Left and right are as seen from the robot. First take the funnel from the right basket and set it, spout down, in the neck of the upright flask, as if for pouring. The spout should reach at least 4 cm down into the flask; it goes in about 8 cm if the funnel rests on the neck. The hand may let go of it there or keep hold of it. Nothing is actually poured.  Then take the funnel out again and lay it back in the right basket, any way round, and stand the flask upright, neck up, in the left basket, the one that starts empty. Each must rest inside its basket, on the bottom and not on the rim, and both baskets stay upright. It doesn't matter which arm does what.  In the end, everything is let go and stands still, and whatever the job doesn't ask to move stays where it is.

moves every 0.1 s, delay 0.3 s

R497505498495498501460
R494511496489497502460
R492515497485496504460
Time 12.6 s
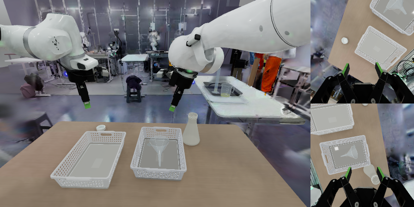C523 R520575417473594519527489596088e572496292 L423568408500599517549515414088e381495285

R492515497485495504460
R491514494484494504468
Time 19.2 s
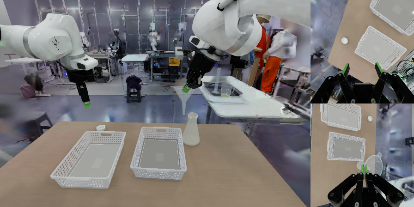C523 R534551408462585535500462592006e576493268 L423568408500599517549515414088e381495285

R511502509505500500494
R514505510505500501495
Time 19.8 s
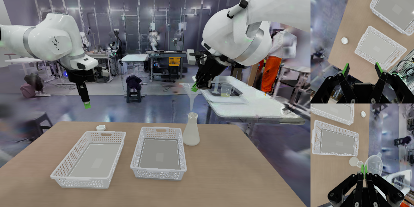C523 R543552415462581545501451587006e577493268 L423568408500599517549515414088e381495285

R506503504502500500494
R505502504
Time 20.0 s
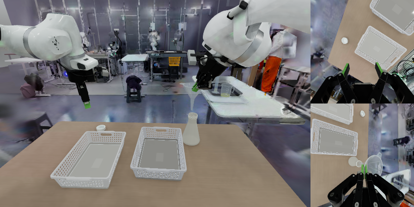C523 R544552416462580546500451587006e577493268 L423568408500599517549515414088e381495285

R505502504502500501494
R505502504502500501495
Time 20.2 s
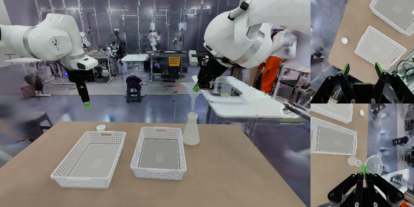C523 R545553417462580547500449586006e577493268 L423568408500599517549515414088e381495285

R502501502
R499500500
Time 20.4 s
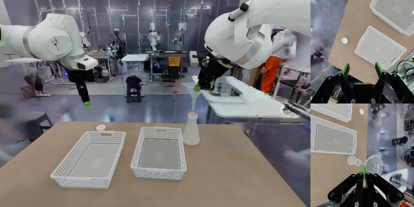C523 R547553418462579548501448586006e577493269 L423568408500599517549515414088e381495285

hold
hold
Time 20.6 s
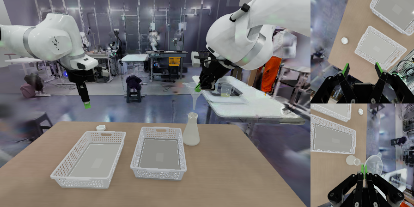C523 R547554418462579548501448585006e577493269 L423568408500599517549515414088e381495285

hold
R500509499
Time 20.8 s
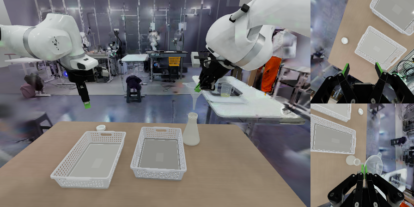C523 R547554418462579548501448585006e577493269 L423568408500599517549515414088e381495285

R499519499
R499529499
R499530501
R500518500
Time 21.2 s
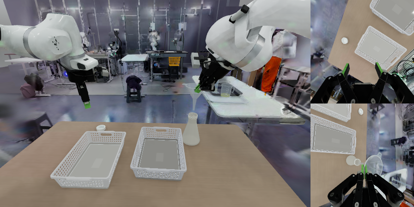C523 R547559417462579548501448585006e577493270 L423568408500599517549515414088e381495285

R500514500
R499513500
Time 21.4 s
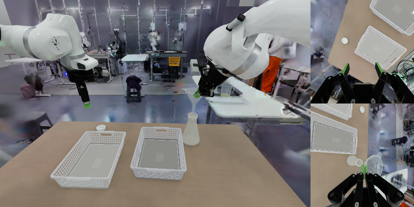C523 R547564417462579548501448585006e577493270 L423568408500599517549515414088e381495285

R500518500
R500514501
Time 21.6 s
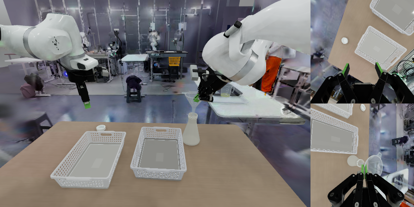C523 R547566417462579548501448585006e577493271 L423568408500599517549515414088e381495285

R500506500
R500505500
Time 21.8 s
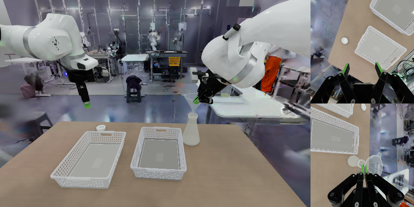C523 R547570417462579548501448585006e577493272 L423568408500599517549515414088e381495285

R500507501
R500509501
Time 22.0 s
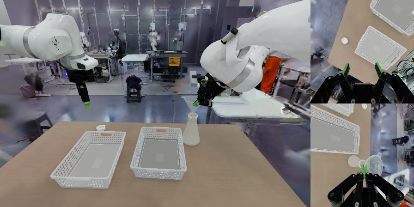C523 R547572417462579548501448585006e577493273 L423568408500599517549515414088e381495285

R500508501
R500507500
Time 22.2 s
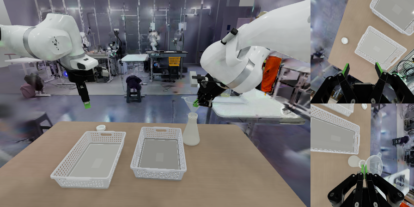C523 R547573417462579548501448585006e577493273 L423568408500599517549515414088e381495285

R500506500
R500504500
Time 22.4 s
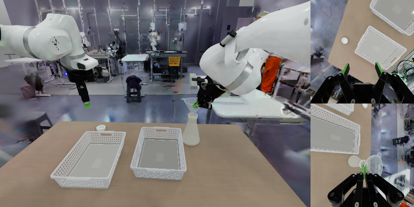C523 R547575418462579548501448585006e577493274 L423568408500599517549515414088e381495285

hold
hold
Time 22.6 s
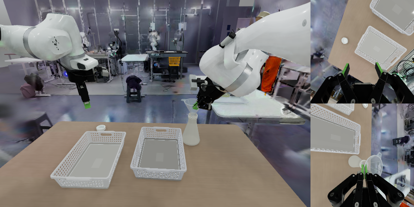C523 R547576417462579548501448585006e577493274 L423568408500599517549515414088e381495285

hold
R500484500
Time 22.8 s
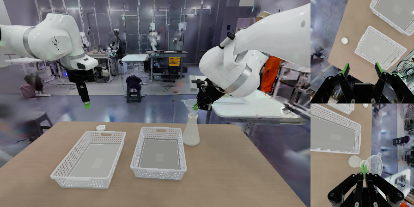C523 R547576417462579548501448585006e577493274 L423568408500599517549515414088e381495285

R500469500
R500455499
R502455498
R496460495497500499495
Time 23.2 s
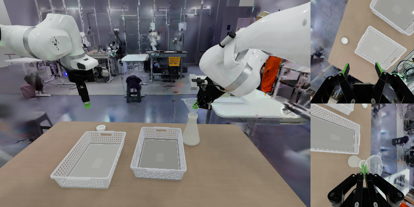C523 R546568418461578549501447585006e577493272 L423568408500599517549515414088e381495285

R489465491495500500495
R480481485491501500495
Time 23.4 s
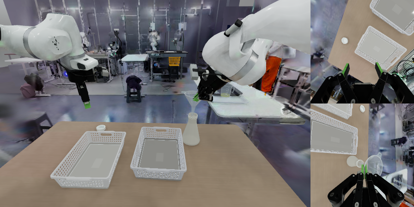C523 R546560418461578549501447585006e577493270 L423568408500599517549515414088e381495285

R476494482489501499495
R474503482487501499495
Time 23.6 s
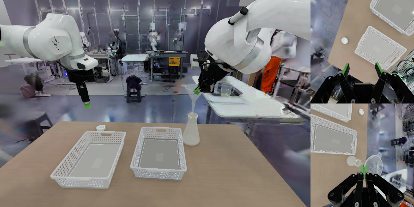C523 R543551415460580545501451587006e577493268 L423568408500599517549515414088e381495285

R474503483487501500495
R475508485485501500495
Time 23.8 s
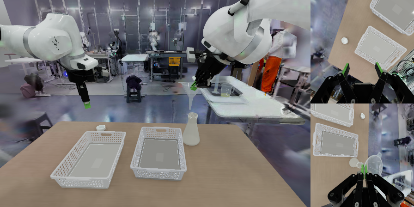C523 R537551411461584538502459591006e576493268 L423568408500599517549515414088e381495285

R474511486484501499495
R474515489484501499495
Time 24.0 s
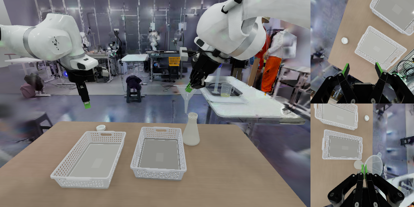C523 R532552408460586532502466594006e576493269 L423568408500599517549515414088e381495285

R476516490484501500495
R477518489484501500495
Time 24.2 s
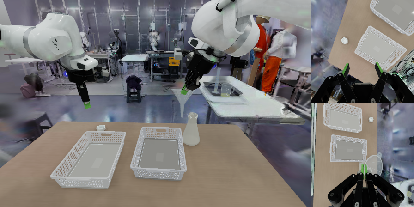C523 R525555404460590519503480598006e575494274 L423568408500599517549515414088e381495285

R477517489484501500495
R477518489484501500495
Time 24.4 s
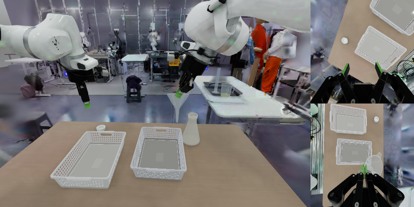C523 R521558402460591511504489599006e574494278 L423568408500599517549515414088e381495285

R477519489485501500495
R479521492485501500495
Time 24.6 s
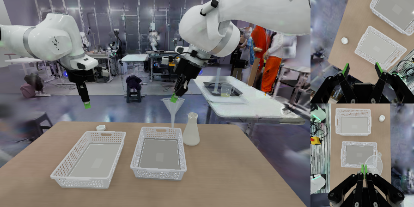C523 R516562400459591501504501600006e574495284 L423568408500599517549515414088e381495285

R481523493485501500495
R487527499485500500495
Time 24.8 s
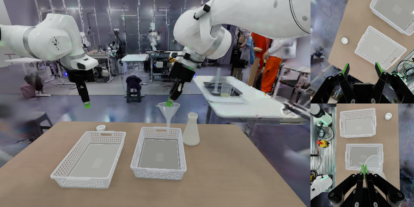C523 R511567398459591491505512599006e573496290 L423568408500599517549515414088e381495285

R490530502486500500495
R494530505487500500495
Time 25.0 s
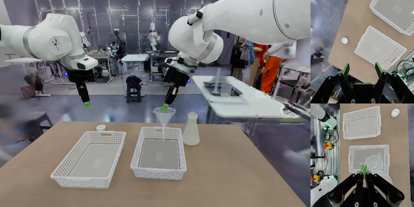C523 R506572396458589481505523597006e572498296 L423568408500599517549515414088e381495285

R496529506488500500495
R499528508489500500495
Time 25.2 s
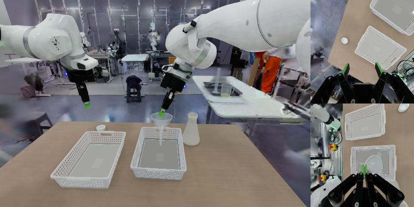C523 R504581396458586470505536593006e571502306 L423568408500599517549515414088e381495285

R501529509489500501495
R501529509489500501495
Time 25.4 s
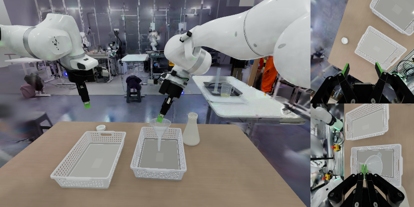C523 R503587397458583462505544590006e570506313 L423568408500599517549515414088e381495285

R501526508490500500495
R501515506494500500495
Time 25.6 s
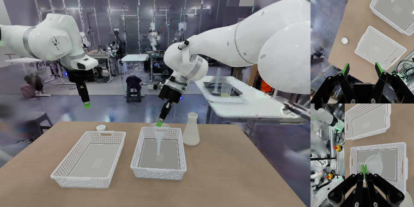C523 R503592399457580458505549587006e570510318 L423568408500599517549515414088e381495285

R501511504496500499495
R502511502496500499495
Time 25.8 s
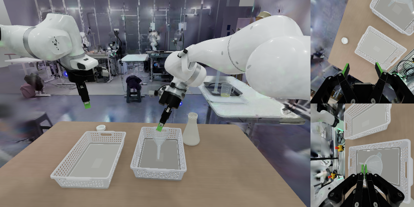C523 R503599400456576452504555583006e570514324 L423568408500599517549515414088e381495285

R502515503496500500495
R502513503497500500495
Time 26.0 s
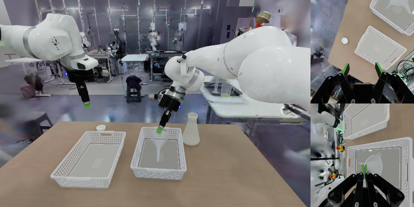C523 R503602401456574449504558581006e570518328 L423568408500599517549515414088e381495285

R502504502
R501502500
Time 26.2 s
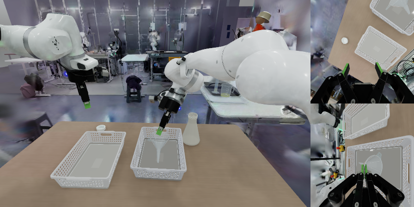C523 R503606402456573447504560580006e570520330 L423568408500599517549515414088e381495285

R501505500
R501508500
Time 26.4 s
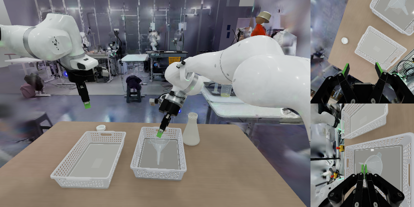C523 R503606402456572447504561579006e570521331 L423568408500599517549515414088e381495285

R501508501499500500495
R502507501
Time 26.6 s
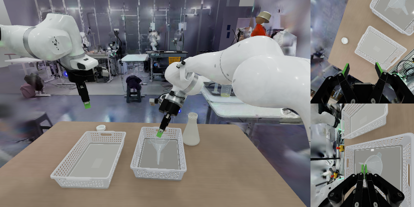C523 R503607402456572447504561579006e570521331 L423568408500599517549515414088e381495285

R502504501
hold
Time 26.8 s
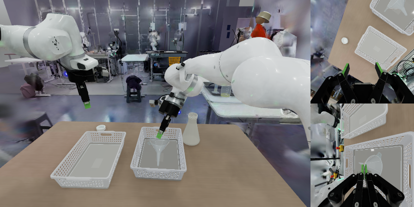C523 R503609402456572446504561579006e569522331 L423568408500599517549515414088e381495285

hold
hold
